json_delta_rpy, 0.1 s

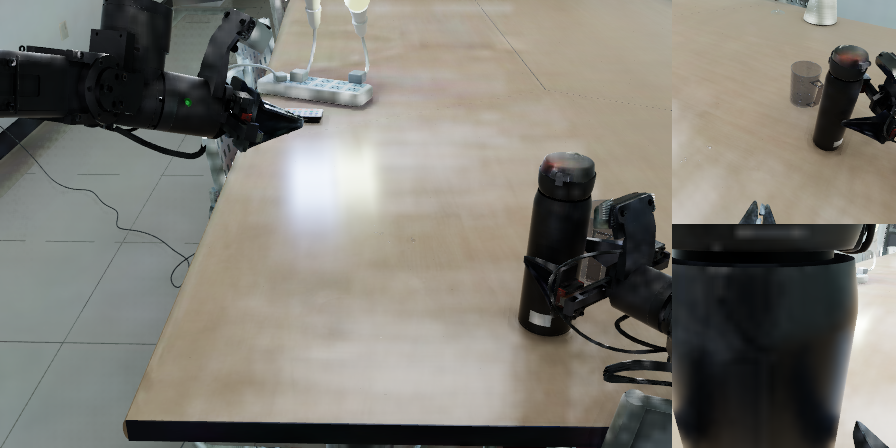R 453 -245 101, 77 64 -2, 64 -77 -3, 87. L 411 68 268, 50 -81 -30, -85 -53 1, 0. Camera -333 -47 536, 89 8 -46, 9 -100 0

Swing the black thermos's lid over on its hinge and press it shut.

{"right": {"position": {"x": -8.9, "y": -7.5, "z": 3.8}, "grip": 1.00}}
